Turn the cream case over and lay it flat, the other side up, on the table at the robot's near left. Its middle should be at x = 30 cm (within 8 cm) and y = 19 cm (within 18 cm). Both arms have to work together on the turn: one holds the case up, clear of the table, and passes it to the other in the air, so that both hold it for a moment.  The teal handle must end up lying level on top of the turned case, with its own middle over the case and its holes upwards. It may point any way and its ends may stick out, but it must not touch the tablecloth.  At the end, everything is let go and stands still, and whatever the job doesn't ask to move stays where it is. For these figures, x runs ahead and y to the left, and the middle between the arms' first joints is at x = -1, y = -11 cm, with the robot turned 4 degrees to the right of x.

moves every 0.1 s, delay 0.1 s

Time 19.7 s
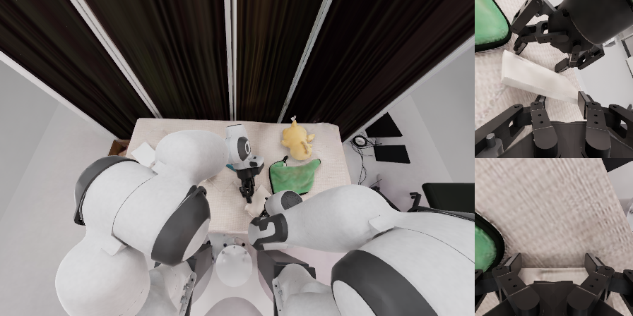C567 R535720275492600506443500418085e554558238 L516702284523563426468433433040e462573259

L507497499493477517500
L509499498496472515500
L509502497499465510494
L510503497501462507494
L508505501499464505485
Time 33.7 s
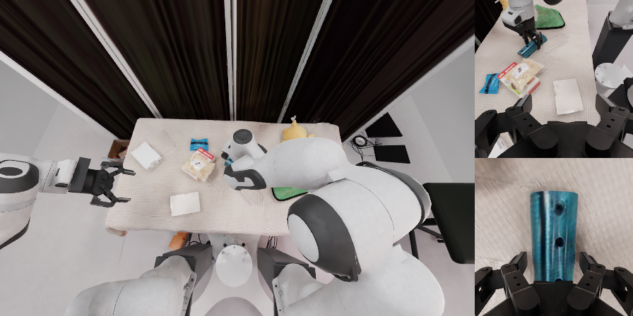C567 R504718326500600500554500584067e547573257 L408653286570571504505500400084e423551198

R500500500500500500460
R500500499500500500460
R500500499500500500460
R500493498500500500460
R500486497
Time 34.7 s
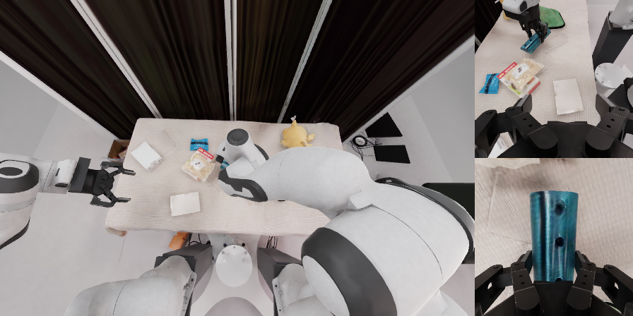C567 R499705316501600500542500591054e547564246 L408653286570571504505500400084e423551198

R470495454500481501490
R466495460500483501490
R461496463500484500490
R455498471500486500490
R453499476500487500490
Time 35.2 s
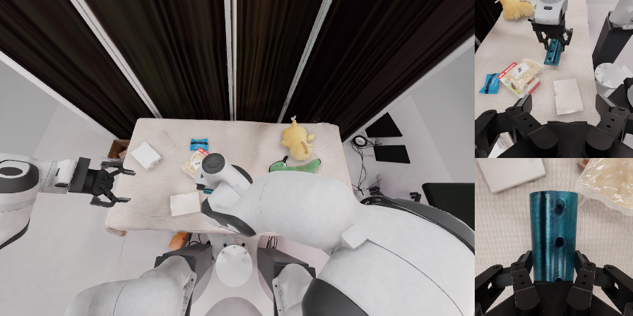C567 R480702294500600500510500600054e542560238 L408653286570571504505500400084e423551198

R450502483500490500490
R449503487500492500490
R447503490500492500490
R447503490499492499490
R451507491499493499490e479521518
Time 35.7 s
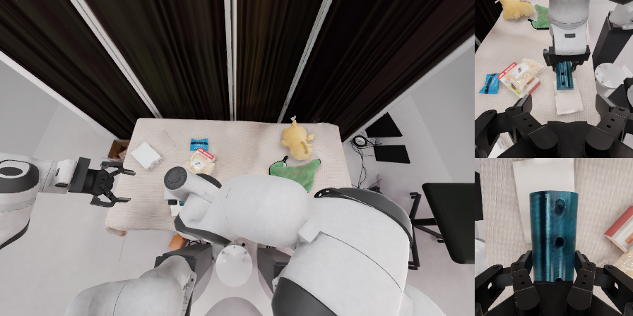C567 R453703284499600500491500600054e532566242 L408653286570571504505500400084e423551198

R456512492500494500490e479523518
R472520496500496500490
R484526497
R494523500
R496518502
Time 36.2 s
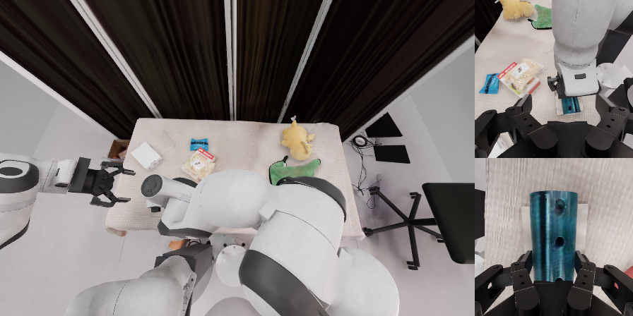C567 R437712281501600499483501599054e523576249 L408653286570571504505500400084e423551198

R500507502
R499501501
hold
hold
hold
R500499500500499500530
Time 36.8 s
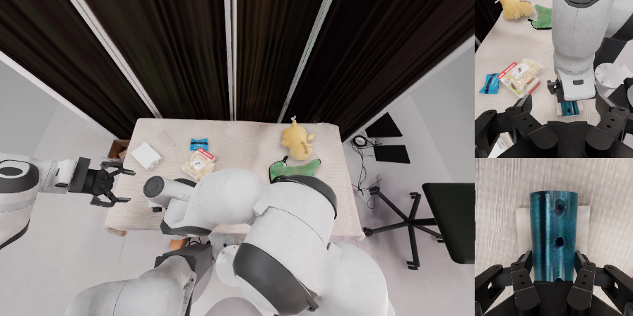C567 R437715281500600499483501599055e521578250 L408653286570571504505500400084e423551198

R500499500500499500530
R500499500500500500530
R500499499500500500523
R500490499500500500515
R501481499500500500507
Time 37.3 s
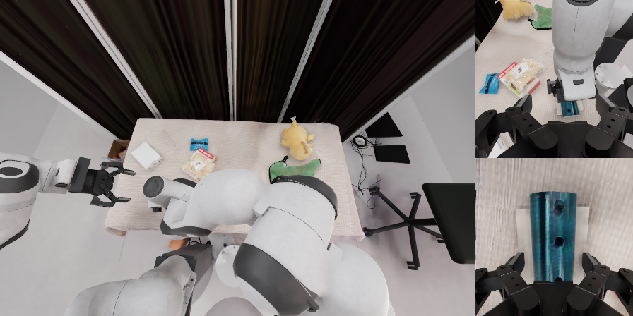C567 R437715281500600500483500598081e522577249 L408653287570571504505500400084e423551198

R506462500
R510452499
R527451500
R541457500
R556469501
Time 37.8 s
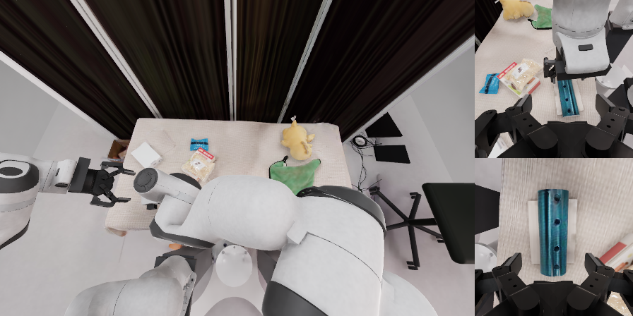C567 R443694282501600500483500599085e531565240 L408653287570571504505500400084e423551198

R560474502
R555480500
R548481500
R531487500
R521492500
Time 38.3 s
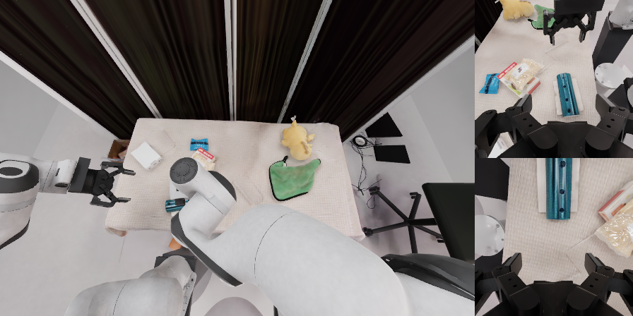C567 R471681284500600500483500599085e543553220 L408653287570571504505500400084e423551198

R508498499
R503500499
hold
hold
hold
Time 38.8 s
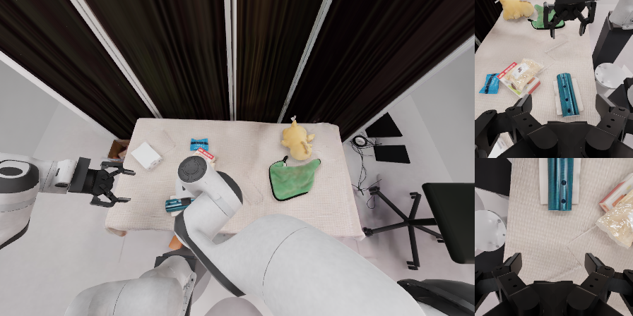C567 R474680284500600500483500598085e544552215 L408653287570571504505500400084e423551198

hold
hold
hold
hold
hold
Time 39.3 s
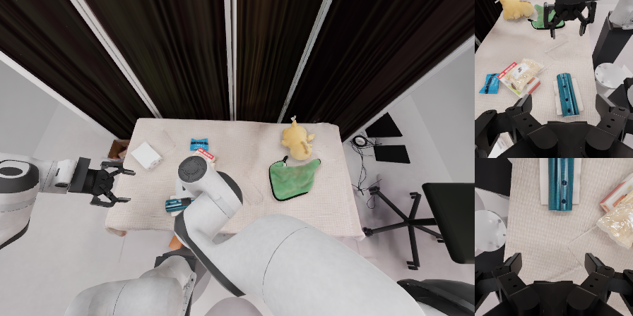C567 R474680283500600500483500598085e544552215 L408653287570571504505500400084e423551198

hold
hold
hold
hold
hold
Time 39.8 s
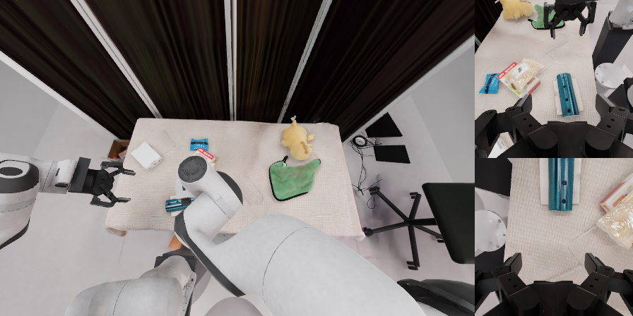C567 R474680283500600500483500598085e544552215 L408653287570571504505500400084e423551198

done
